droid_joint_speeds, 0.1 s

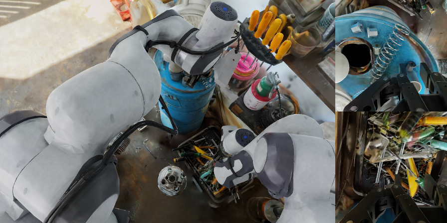R joints -1 40 -1 -143 -32 186 -25, 407 -199 222, 3 4 -100, -82 57 0, 39. L joints -19 18 -8 -100 9 115 -105, 572 -3 574, 0 11 -99, -96 29 4, 26. Camera 162 1 1286, 36 9 -93, 20 -98 -1

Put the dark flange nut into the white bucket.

[0.00, 0.00, 0.00, 0.00, 0.00, 0.00, 0.00, 0.56, 0.00, 0.02, 0.01, -0.04, 0.01, 0.06, 0.00, 0.70]
